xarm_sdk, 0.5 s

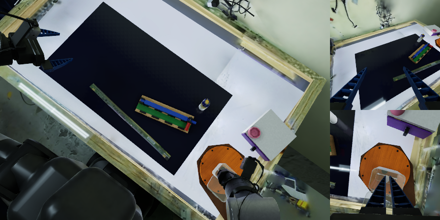R 351 -342 76, 28 4 -96, 14 -99 0, 10. L 339 404 261, 75 -33 -57, -41 -91 -1, 101. Camera 249 -66 927, 18 9 -98, 60 -80 4
right.set_servo_cartesian([350.9, -341.6, 75.7, -180.0, -16.7, 8.2])
right.set_gripper_position(84)
left.set_servo_cartesian([339.0, 403.7, 260.6, -179.0, -55.3, -24.8])
left.set_gripper_position(850)

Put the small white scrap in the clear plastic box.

right.set_servo_cartesian([349.0, -340.9, 44.3, -179.9, -16.3, 8.3])
right.set_gripper_position(196)
